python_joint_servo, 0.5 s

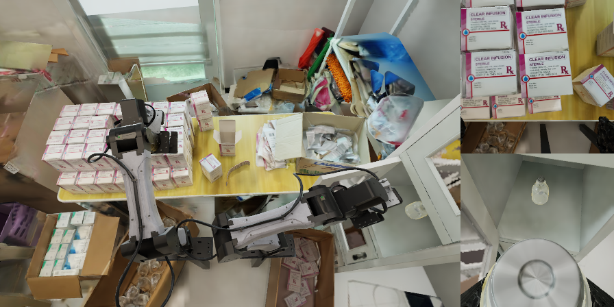R joints -78 52 63 -48 1 -1, 59 -428 295, 16 -79 -60, -98 -22 2, 57. L joints 11 76 100 -83 5 11, 278 197 322, 50 1 -87, -1 -100 -2, 94. Camera -135 -36 960, 50 1 -87, -2 -100 -2
right.servo_j([-1.361, 0.900, 1.102, -0.840, 0.010, -0.022])
right.gripper.move(0.057)
left.servo_j([0.196, 1.334, 1.738, -1.455, 0.093, 0.187])
left.gripper.move(0.094)

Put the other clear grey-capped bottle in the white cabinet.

right.servo_j([-1.475, 1.108, 0.548, 0.101, -0.018, -0.006])
right.gripper.move(0.050)
